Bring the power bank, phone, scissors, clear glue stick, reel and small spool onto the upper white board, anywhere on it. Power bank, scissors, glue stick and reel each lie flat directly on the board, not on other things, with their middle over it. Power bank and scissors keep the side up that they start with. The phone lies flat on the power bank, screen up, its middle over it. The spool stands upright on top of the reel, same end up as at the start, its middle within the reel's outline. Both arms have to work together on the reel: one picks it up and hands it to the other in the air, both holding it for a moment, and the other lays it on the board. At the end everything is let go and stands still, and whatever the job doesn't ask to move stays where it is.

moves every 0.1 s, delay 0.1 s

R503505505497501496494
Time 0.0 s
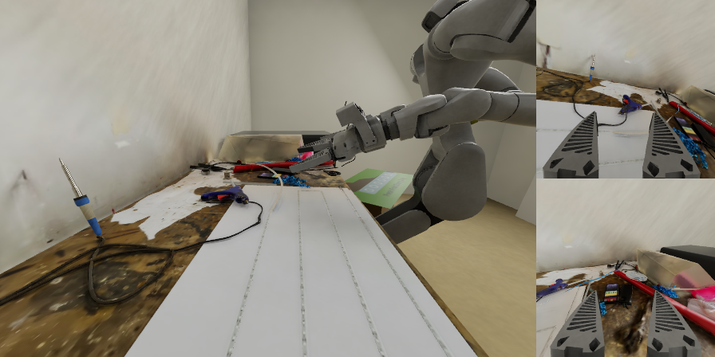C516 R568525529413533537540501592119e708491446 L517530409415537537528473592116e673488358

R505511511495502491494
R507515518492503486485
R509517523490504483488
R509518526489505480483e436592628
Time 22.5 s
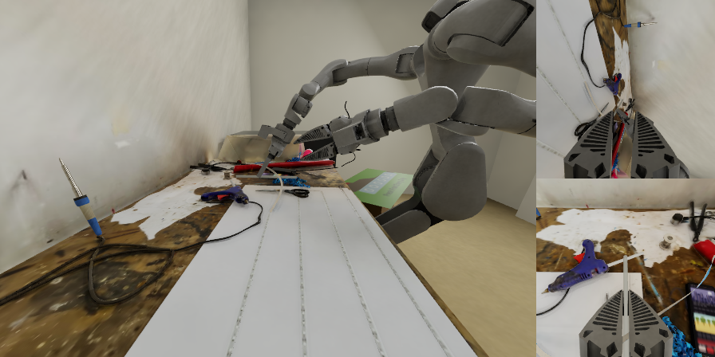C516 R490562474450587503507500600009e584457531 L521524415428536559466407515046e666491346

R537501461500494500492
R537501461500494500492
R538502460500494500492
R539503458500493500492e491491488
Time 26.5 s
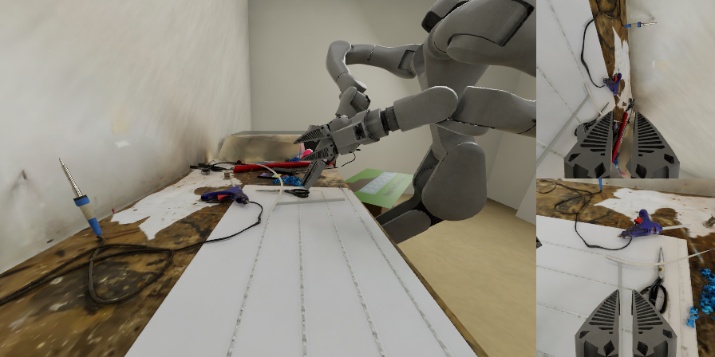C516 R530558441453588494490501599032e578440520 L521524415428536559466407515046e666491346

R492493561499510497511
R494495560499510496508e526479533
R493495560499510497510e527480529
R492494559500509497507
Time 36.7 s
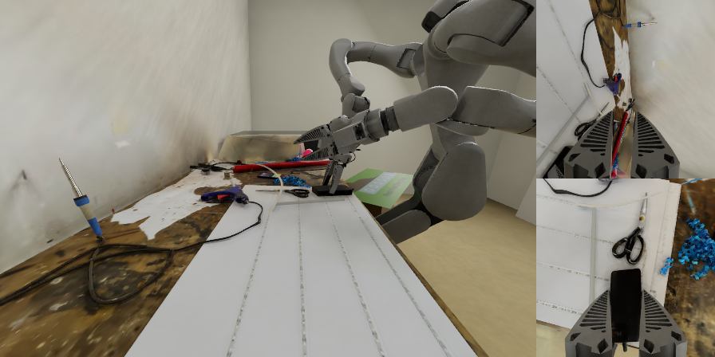C516 R559571458476597497488500599069e583437529 L521524415428536559466407515046e666491346

R501500500500500500519
hold
hold
hold
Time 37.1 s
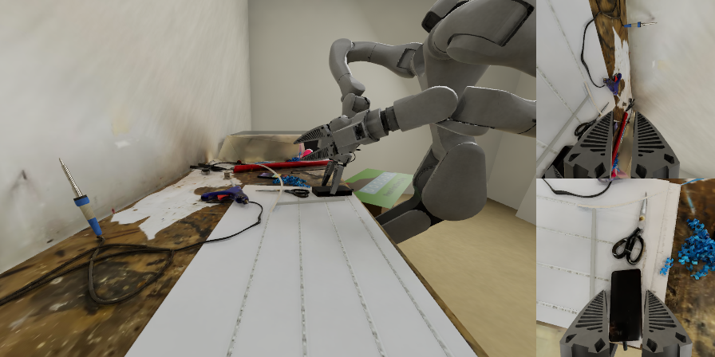C516 R559571458476597497488500599087e584435530 L521524415428536559466407515046e666491346

hold
R501489501
R501477501
R494462508500501501500
R489455516500503501500
R477468530500505501500e526471519
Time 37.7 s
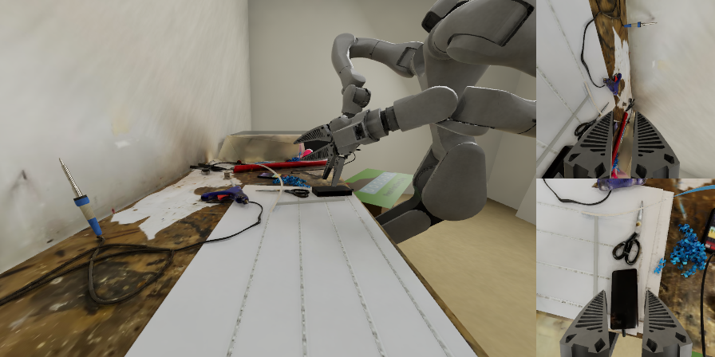C516 R559559461477597497490501600087e589429533 L521524415428536559466407515046e666491346

R467483540500507501500e526483520
R464492546500509501505
R465496546500509501505
R465497546500508501505
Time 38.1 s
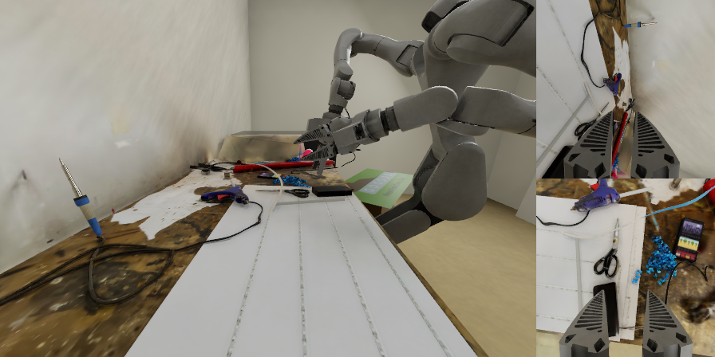C516 R546556478476597500501500600091e597424540 L521524415428536559466407515046e666491346

R465497545500507500500
R465497546500508500500e512512514
R465498546500508501500e510516513
R467500545500508500500
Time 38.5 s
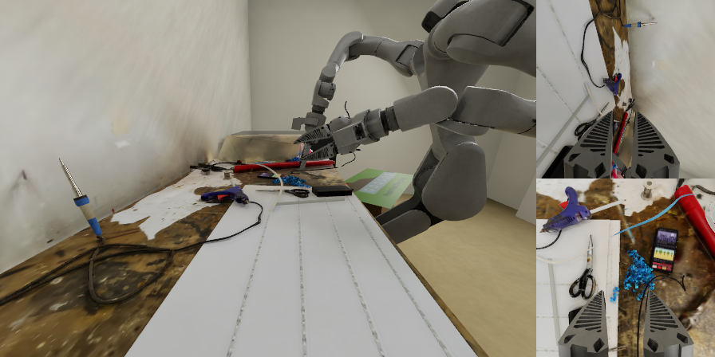C516 R532555497476597503513500599094e602426545 L521524415428536559466407515046e666491346

R467500544500508500500
R468500545500508500506
R470501545500508499506e498522505
R471502543500508499505e496525504
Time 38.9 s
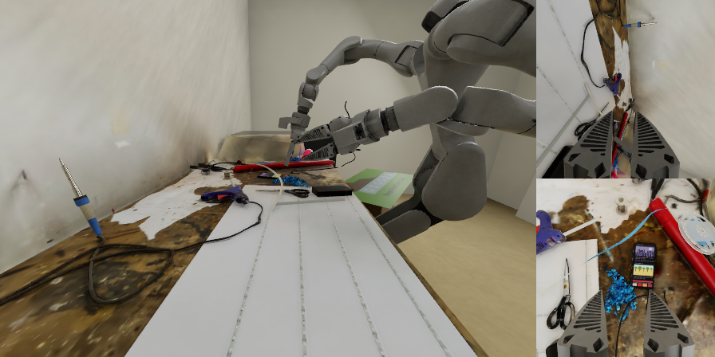C516 R518554515476597506524500597098e602431546 L521524415428536559466407515046e666491346

R474504543499508499500
R479502532500506500500
R483500521500504500500
R491500508
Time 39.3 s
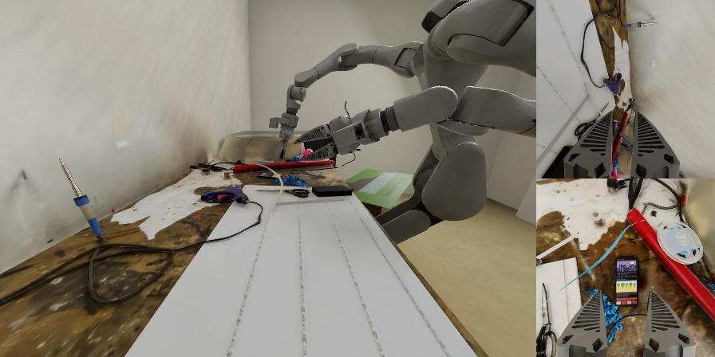C516 R509555530477597509533500594100e600437546 L521524415428536559466407515046e666491346

R497500500e500508501
R500500496e501506502
R502501501
hold
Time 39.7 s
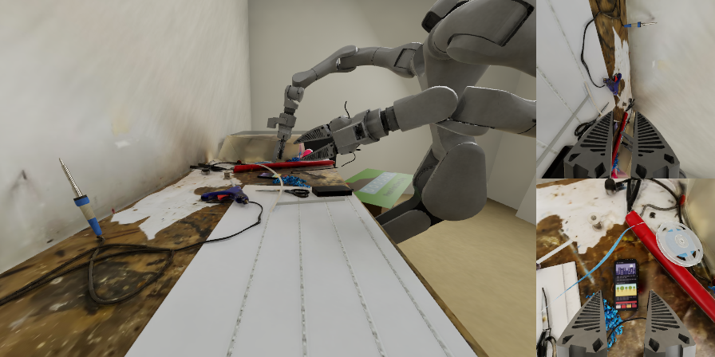C516 R508555530477597508533501594100e599439546 L521524415428536559466407515046e666491346

hold
R499509501
R496519502500498500500
R494526500
R494530500
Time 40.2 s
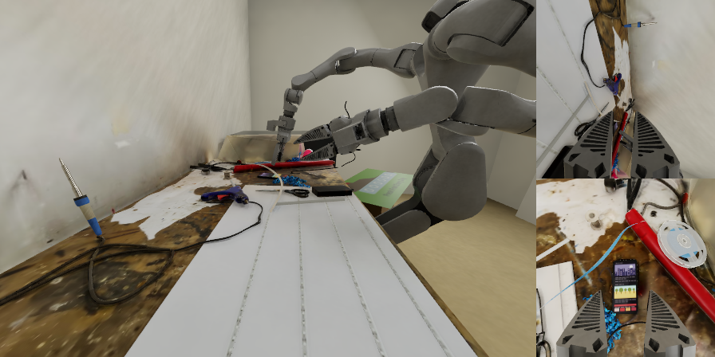C516 R507561531477597507532500595100e597443545 L521524415428536559466407515046e666491346

R494530500
R494528501500499500500e493526495
R495523501e495523496
R499521499
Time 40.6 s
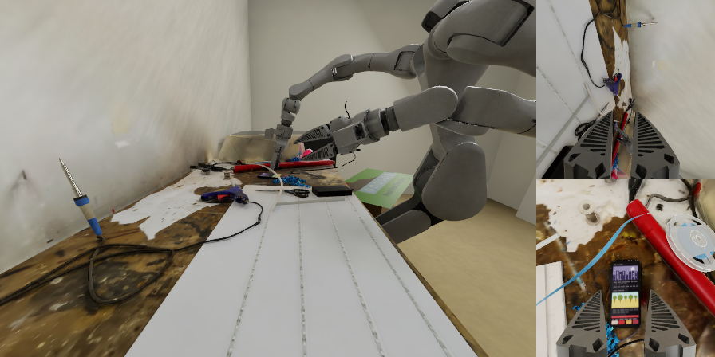C516 R504571532476597508531500595100e595450543 L521524415428536559466407515046e666491346

R499514498
R498509498
R497506498
R497506498
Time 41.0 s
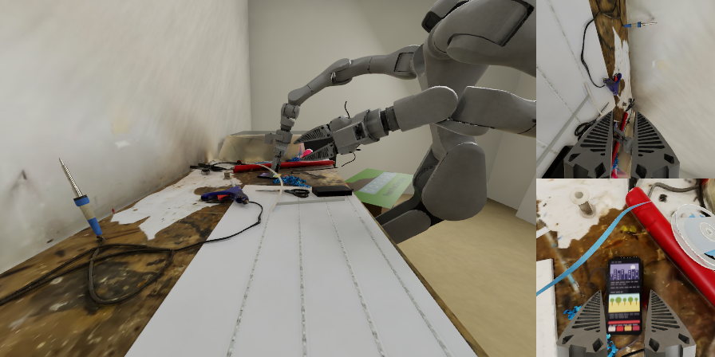C516 R504576532477597507531500595100e594454543 L521524415428536559466407515046e666491346

R497504498
R497501499
R498499499500500500460
R498499498500500500460
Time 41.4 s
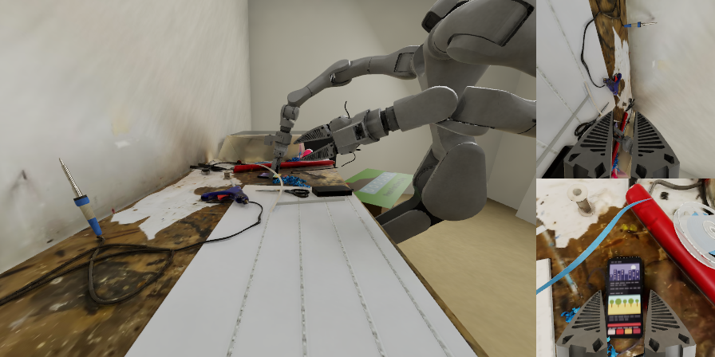C516 R503577532477597508531500595080e593455542 L521524415428536559466407515046e666491346

R499500498500499500460
R500500498500500500460
R500500498500500500460
R500500498499500500460
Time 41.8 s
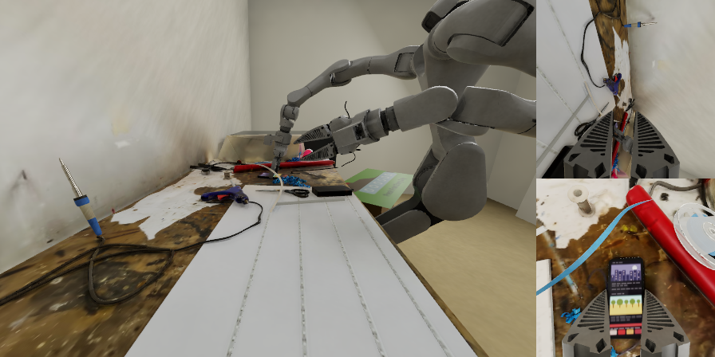C516 R503577532477597508531500595078e593455542 L521524415428536559466407515046e666491346

R498492500
R497485501
R496475501
R495469501
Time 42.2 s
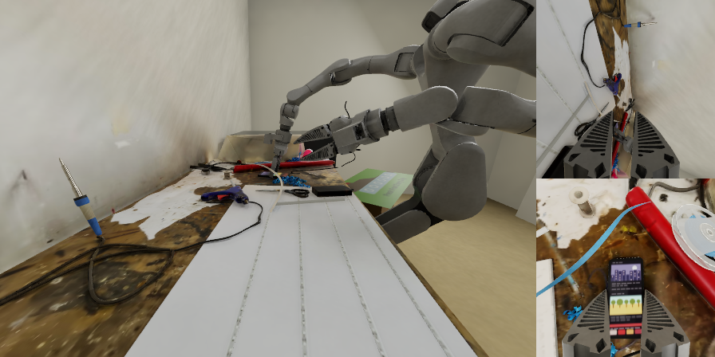C516 R503573533478597507531500595078e594453542 L521524415428536559466407515046e666491346

R496471500
R496476499e504494504
R497485498e503499503
R500496500
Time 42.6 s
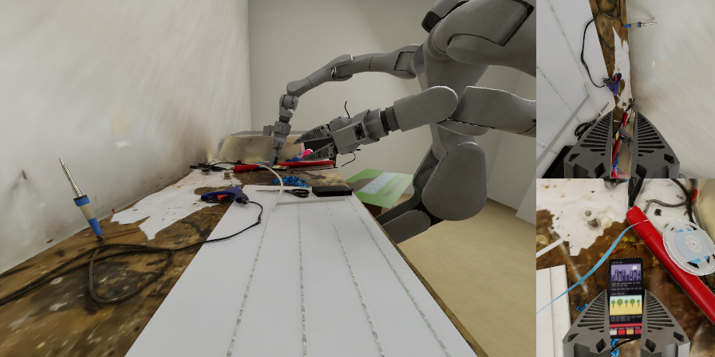C516 R502564533477597507531501595078e594449543 L521524415428536559466407515046e666491346

hold
hold
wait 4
R508499491500498500490
R515498482500497500490
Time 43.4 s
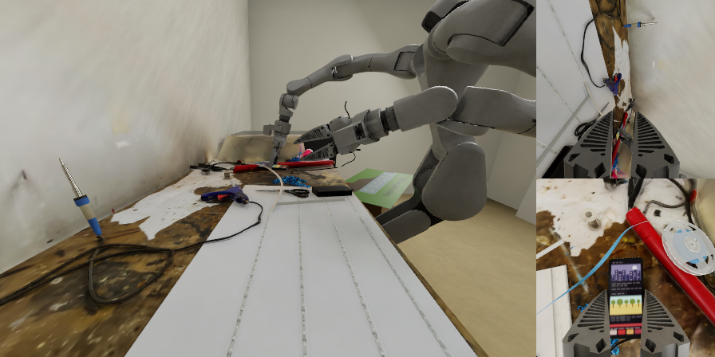C516 R504565531478597506530501595078e596449544 L521524415428536559466407515046e666491346

R522495472500495501490
R529494465500494501490
R533494461501494500490
R533494460501494501490e514496509
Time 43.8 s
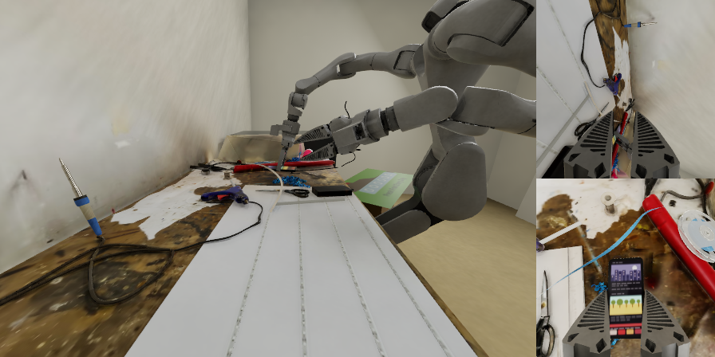C516 R515563517477597505521500598078e601446548 L521524415428536559466407515046e666491346

R534495458499494501490e513497508
R533495458499493500490
R533494459500493500490
R535495459500494500490
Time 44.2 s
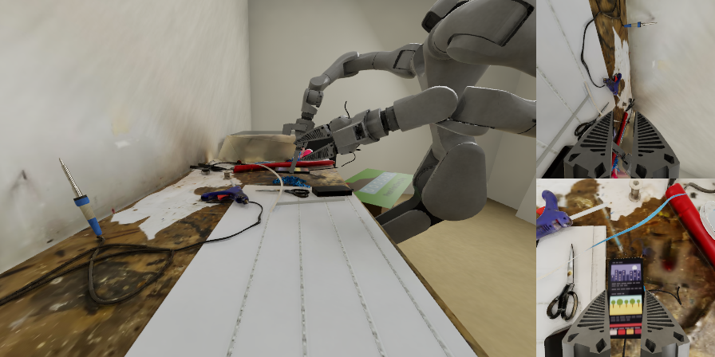C516 R529561499476597502511500599078e604444550 L521524415428536559466407515046e666491346

R535496458500494500490
R536496457500493500490e492486494
R536495456499493500490e488483490
R535495457500493500490
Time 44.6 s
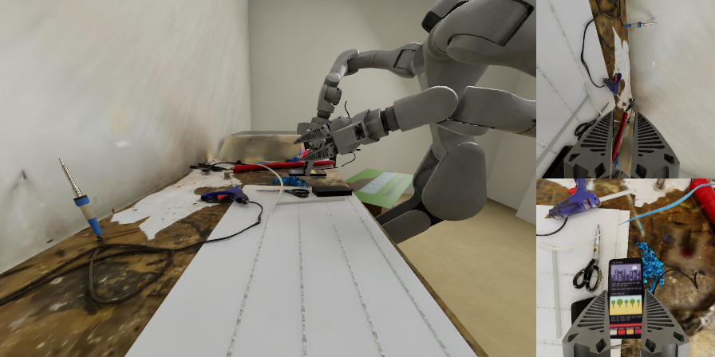C516 R544560482476597500501501600078e602441548 L521524415428536559466407515046e666491346

R535496457500493500490
R536496456500493500490
R535501460500494499490e475491477
R532505463500494499490e473490473
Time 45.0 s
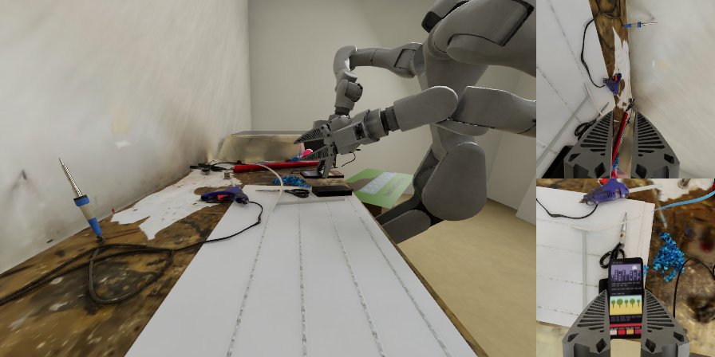C516 R558558464476597497492501600078e595440543 L521524415428536559466407515046e666491346

R519514478500496500490
R511524491
R506522498e488498485
R503514498e489487484
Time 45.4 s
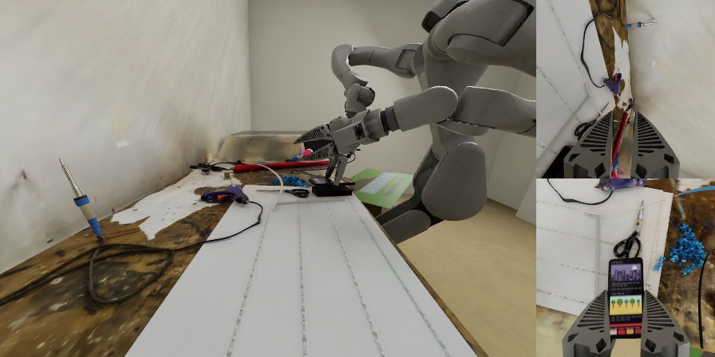C516 R564565458477597496488501599078e588440536 L521524415428536559466407515046e666491346

R497507501
R498507502
R499505502e495491491
R500503501e496490492
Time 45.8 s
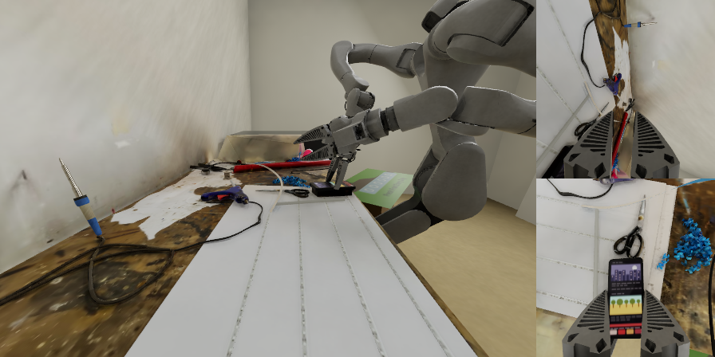C516 R564568458477597496488501599078e586437533 L521524415428536559466407515046e666491346

R498500503
R499501503
R500501502
R500501502
R500501502
R500501502
R500501502
R500501502
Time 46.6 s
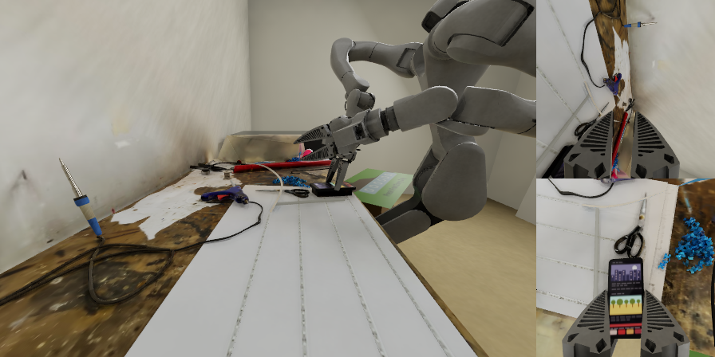C516 R563568458476597496488501599078e585435531 L521524415428536559466407515046e666491346

hold
hold
hold
R499500501500500500521
R500500501500500500521
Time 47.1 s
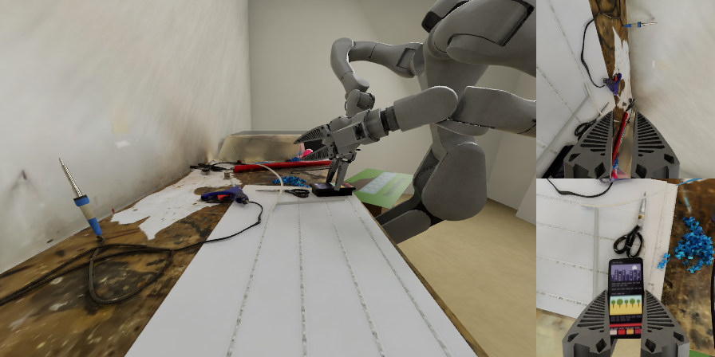C516 R563568458476597496488501599079e585435531 L521524415428536559466407515046e666491346

R500500500500500500519
hold
hold
hold
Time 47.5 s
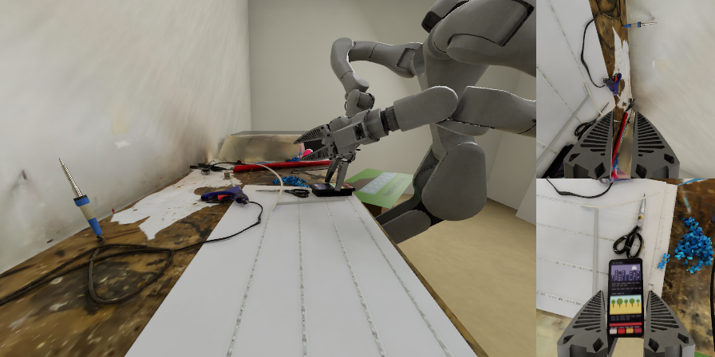C516 R563568458476597497488501599097e586433531 L521524415428536559466407515046e666491346

hold
R501488500
R502476500
R497462510502498501500e516461505
R494454520503496502500e525452509
R483465534505493505494
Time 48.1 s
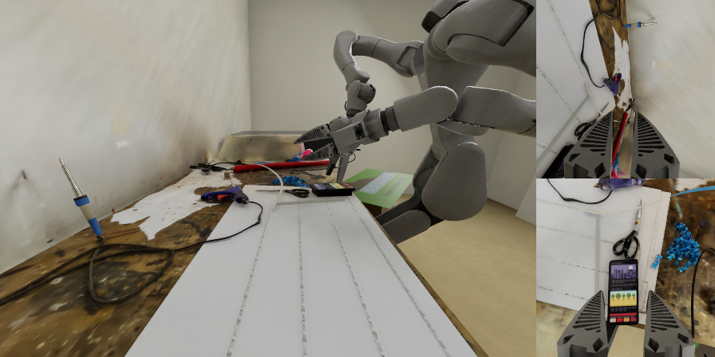C516 R563556462476597498486499599097e591425534 L521524415428536559466407515046e666491346

R478481547506492506494
R478491554507491505492
R477492553507491505495
R476493553507491505493
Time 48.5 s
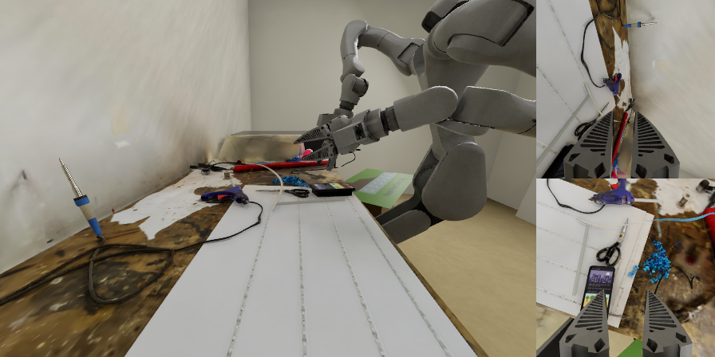C516 R555551483469595503474488596086e603414540 L521524415428536559466407515046e666491346

R477494553507490505495
R477494554507491505493
R478494554507491505495
R477494553507491505493
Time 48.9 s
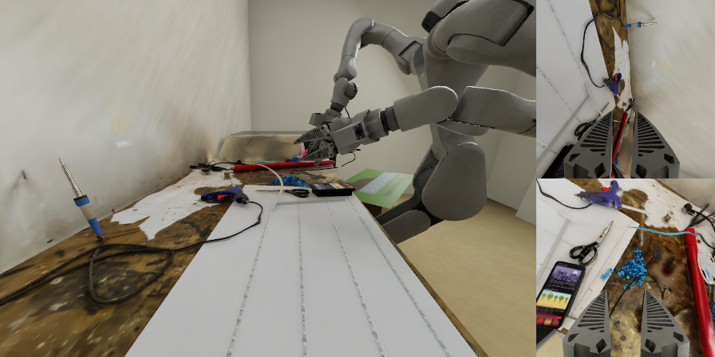C516 R546550505462592508462477590075e614411545 L521524415428536559466407515046e666491346

R478494553507491505500e530509518
R478494554507491505494e532515521
R481496555506492505500
R480496554506492505493
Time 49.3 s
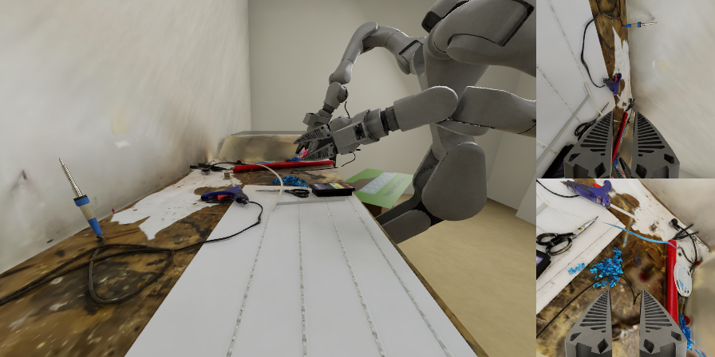C516 R537548526454588511452465581066e626414551 L521524415428536559466407515046e666491346

R478495554507492505495e528519514
R477495554507491505493e529526516
R482500555507492505495
R484505555508490505493
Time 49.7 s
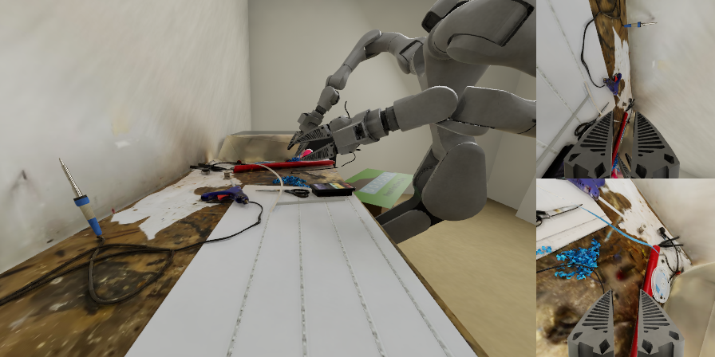C516 R529547549446583514445453569055e636421556 L521524415428536559466407515046e666491346

R481505552509488507495e521527509
R482510551510486507493e523537510
R487518551510486507500
R491523547510485507495
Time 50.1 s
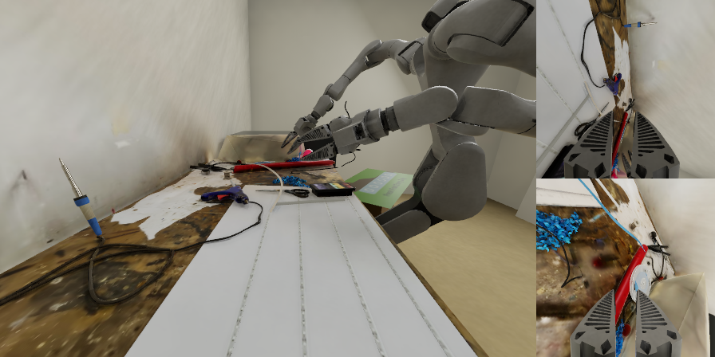C516 R520548570435574513438437547045e642432559 L521524415428536559466407515046e666491346

R492524543511484507500e508540505
R494526539511485507500e506543504
R498529536510487507500
R502527527507489505500
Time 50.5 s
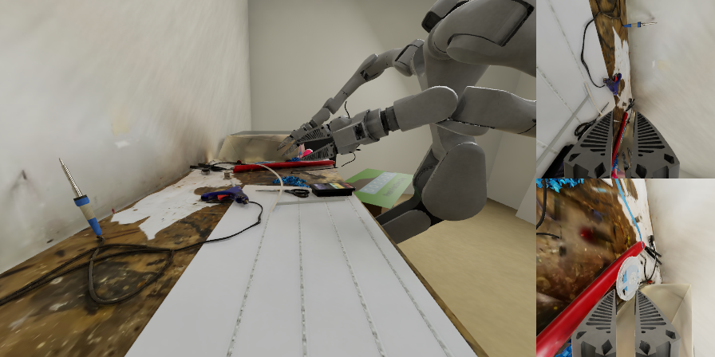C516 R514555587423564509439424521042e644445561 L521524415428536559466407515046e666491346

R503522517505492502500
R501513507503496501500e502519499
R501506500e506513499
R507507502
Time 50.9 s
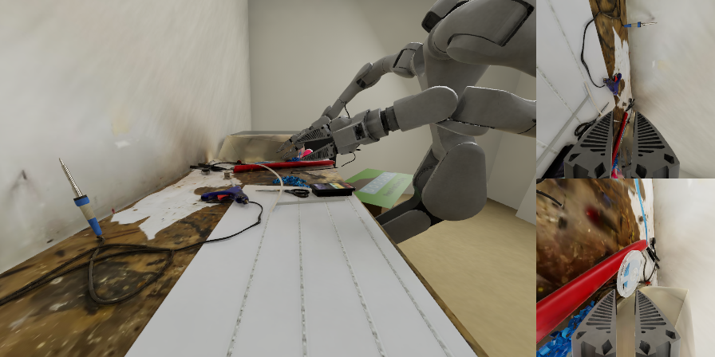C516 R514560591421561506440421514042e642452561 L521524415428536559466407515046e666491346

R503504501
R502503500
R501502500
R501502501
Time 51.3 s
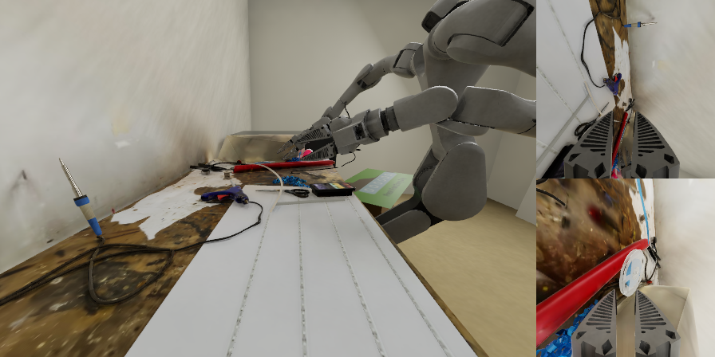C516 R515561591421561506440421513042e641454561 L521524415428536559466407515046e666491346

R501501501
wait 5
R493507501
R486513501
R484515499
R485516497e485518498
R487512497e489516498
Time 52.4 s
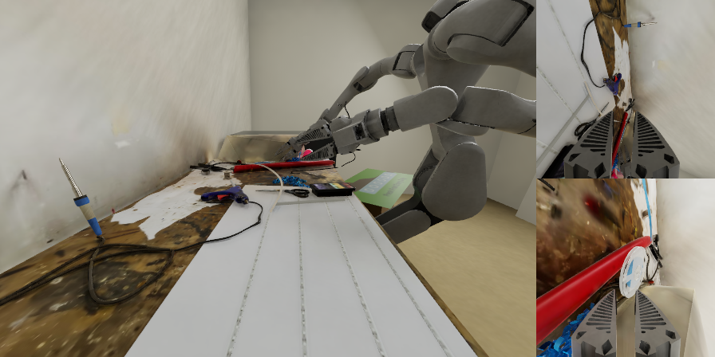C516 R508564593421561507440421513042e636457560 L521524415428536559466407515046e666491346

R496515498
R494510498
R491507498
R491507497
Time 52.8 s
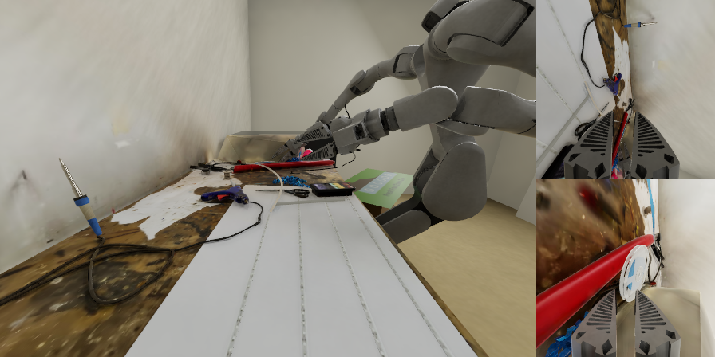C516 R506568593422562507439422513042e633461559 L521524415428536559466407515046e666491346

R491506497
R493503497
R494502498
R494502498
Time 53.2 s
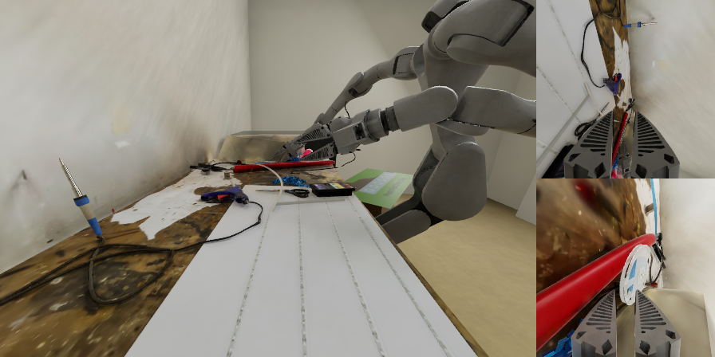C516 R504570593422562507439422513042e630463559 L521524415428536559466407515046e666491346

R494502498
R494503498
R494503498
R494503497
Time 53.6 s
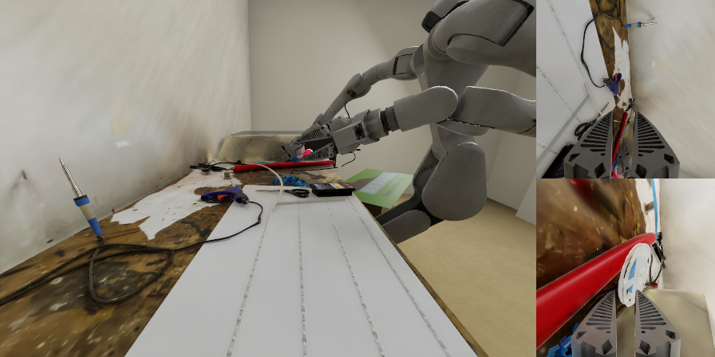C516 R502572593422562507439422513042e628465558 L521524415428536559466407515046e666491346

R495501497
R497500497
R498499498
R498499498
